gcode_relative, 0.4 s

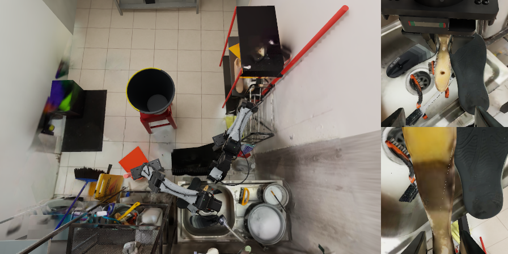R 284 -22 161, 5 0 -100, -87 -48 -4, 26. L 214 73 223, 52 -63 -58, -80 -59 -7, 53. Camera 119 -26 1382, -20 8 -98, 37 93 0

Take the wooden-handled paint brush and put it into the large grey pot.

T1 G91 G1 X0.4 Y0.0 Z-0.2 A-0.2 B0.0 C0.0 S22.0
T2 G91 G1 X0.0 Y0.0 Z0.0 A0.0 B0.0 C0.0 S51.3
